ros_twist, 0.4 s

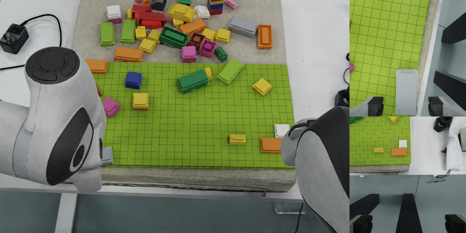R 325 -249 249, -3 1 -100, -1 -100 -1, 78. L 418 150 64, 0 0 -100, -98 -19 0, 50. Camera 120 -19 786, 46 2 -89, 4 -100 0

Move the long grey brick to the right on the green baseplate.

right_twist: {linear: {x: 0.000, y: 0.000, z: 0.000}, angular: {x: 0.00, y: 0.00, z: 0.00}}
right_gripper: {position: 0.078}
left_twist: {linear: {x: -0.001, y: -0.001, z: -0.059}, angular: {x: 0.00, y: 0.00, z: -0.02}}
left_gripper: {position: 0.050}
